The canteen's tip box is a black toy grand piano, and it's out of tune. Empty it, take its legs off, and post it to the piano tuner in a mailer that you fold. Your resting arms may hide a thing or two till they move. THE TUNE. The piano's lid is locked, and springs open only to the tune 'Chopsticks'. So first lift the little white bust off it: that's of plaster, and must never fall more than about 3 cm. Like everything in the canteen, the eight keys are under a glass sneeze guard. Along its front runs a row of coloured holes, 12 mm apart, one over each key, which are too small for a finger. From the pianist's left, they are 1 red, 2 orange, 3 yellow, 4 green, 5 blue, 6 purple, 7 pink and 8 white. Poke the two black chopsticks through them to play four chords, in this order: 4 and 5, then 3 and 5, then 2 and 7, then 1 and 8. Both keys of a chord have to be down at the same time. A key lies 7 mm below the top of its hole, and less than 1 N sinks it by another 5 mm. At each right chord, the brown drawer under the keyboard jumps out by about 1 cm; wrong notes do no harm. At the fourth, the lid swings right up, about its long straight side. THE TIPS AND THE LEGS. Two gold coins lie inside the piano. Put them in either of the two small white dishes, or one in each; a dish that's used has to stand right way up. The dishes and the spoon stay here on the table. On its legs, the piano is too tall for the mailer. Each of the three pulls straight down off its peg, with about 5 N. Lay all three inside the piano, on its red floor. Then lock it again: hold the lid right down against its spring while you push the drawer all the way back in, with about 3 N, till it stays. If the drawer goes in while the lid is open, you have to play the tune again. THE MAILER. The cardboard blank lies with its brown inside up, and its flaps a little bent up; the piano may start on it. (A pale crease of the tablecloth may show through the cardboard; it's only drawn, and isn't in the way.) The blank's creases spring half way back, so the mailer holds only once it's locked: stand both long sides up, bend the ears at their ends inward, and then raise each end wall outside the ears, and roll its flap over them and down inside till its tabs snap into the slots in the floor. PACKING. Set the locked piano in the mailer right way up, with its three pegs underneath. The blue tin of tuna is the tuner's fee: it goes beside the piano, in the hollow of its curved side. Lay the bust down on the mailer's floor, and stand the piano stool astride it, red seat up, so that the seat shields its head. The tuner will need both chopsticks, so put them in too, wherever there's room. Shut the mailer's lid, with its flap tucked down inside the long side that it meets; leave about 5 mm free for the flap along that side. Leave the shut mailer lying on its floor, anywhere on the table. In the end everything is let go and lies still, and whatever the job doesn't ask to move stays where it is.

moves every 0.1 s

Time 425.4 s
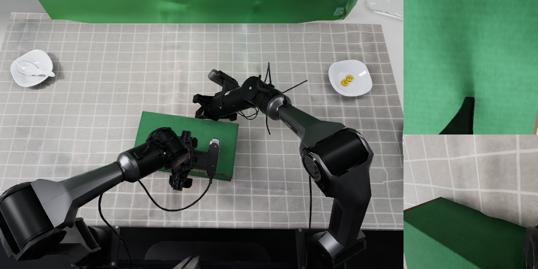C570 R493702340436576511576565491000 L486694302509599511486512402071

R501500501 L501506495
R502501502 L501506495
R502501502 L501506495
R502501501 L501506495
R502500501 L501506495
R502501502 L501506495
R502501502 L501506495
R501500501 L501506495
R502500501 L501506495
R507495505 L500495495
R511490508 L499485494
R516484510500501500540 L498475493
R520479512501502500540 L498466493
R523473513502503501538 L500461495
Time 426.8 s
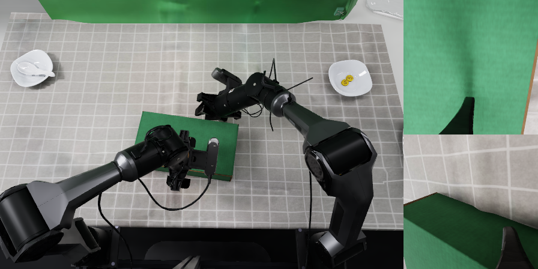C570 R497700339437577507577563491037 L485690300506599508486509401071

R523469512503503501518 L501461495500500496500
R521468512503503501506 L502467496500500496500
R520469511504503501500 L503472496500500496500
R516475510503503501500 L503478497501500496500
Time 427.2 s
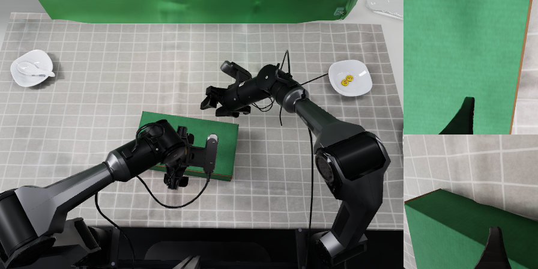C570 R502694340437577507577563491049 L484683300507599508487509401071

R513479510503503501500 L503481497501501496500
R508484509503503501500 L504484497501501496500
R506486509503503501500 L504486498501501496500
R505487509504503502500 L504487498500500496500
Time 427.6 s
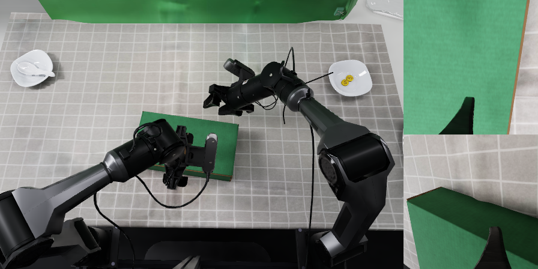C570 R504692340437577507577563491049 L484682300507599509487509401071

R505488510504503502500 L504487498500500496500
R505488510504503501500 L504487498501501496500
R504489509504503501500 L504488498501501496500
R504489509504503502500 L505488498501501496500
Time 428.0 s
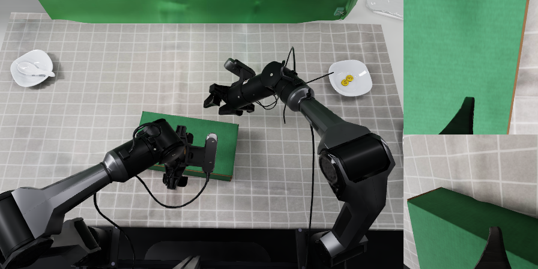C570 R504692341437577507577563491049 L484682300507599509487509401071

R504489509504503502500 L504488498500501496500
R504489509504503501500 L504488498500501496500
R504489509503503501500 L504488498501501496500
R504489509503503502500 L505488498501500496500
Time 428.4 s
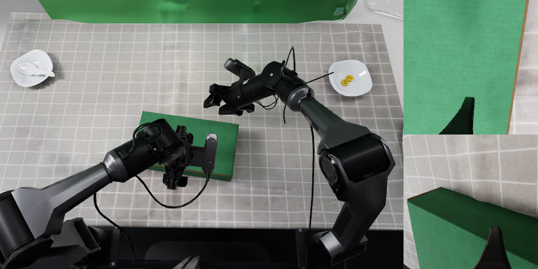C570 R504692340437577507577563491049 L484682300507599508487509401071

R504489509503503502500 L505488498501500496500
R504489509504503501500 L504488498500501496500
R504489509504503501500 L504488499500501496500
R503489509504503502500 L504488498501501496500
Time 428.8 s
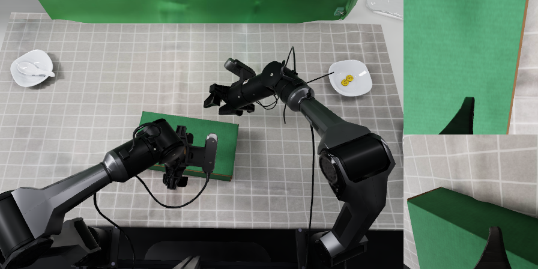C570 R504692340437577507577563491049 L484682300507599508487509401071

R504489509504503502500 L504488498501500496500
R504489509504503501500 L504488498501500496500
R503489509504503501500 L504488498501501497500
R503489509503503502500 L504489498500501497500
R504489509503503502500 L504489499501500496500
R504489509504503501500 L504489499501500496500
R503489509504503501500 L504489499501501496500
R503489509504503502500 L503489498500500497500
R503489509503503502500 L503489498500501497500
done
